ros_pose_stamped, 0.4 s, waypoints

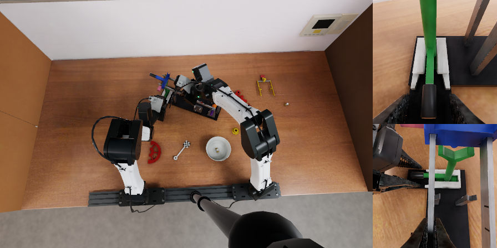R 447 55 124, 26 63 -74, 92 -39 -1, 5. L 446 162 27, 79 -34 -51, -40 -92 -1, 39. Camera 29 56 949, 31 -2 -95, -5 -100 0
right_pose: {position: {x: 0.4468, y: 0.0555, z: 0.1236}, orientation: {x: -0.778, y: -0.512, z: -0.300, w: 0.205}}
right_gripper: {position: 0.0046}
left_pose: {position: {x: 0.4464, y: 0.1617, z: 0.0268}, orientation: {x: 0.851, y: -0.178, z: 0.484, w: 0.097}}
left_gripper: {position: 0.0389}

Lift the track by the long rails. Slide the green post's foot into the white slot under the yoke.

right_pose: {position: {x: 0.4505, y: 0.0570, z: 0.1106}, orientation: {x: -0.791, y: -0.513, z: -0.280, w: 0.182}}
right_gripper: {position: 0.0000}
left_pose: {position: {x: 0.4463, y: 0.1615, z: 0.0268}, orientation: {x: 0.851, y: -0.179, z: 0.484, w: 0.098}}
left_gripper: {position: 0.0394}
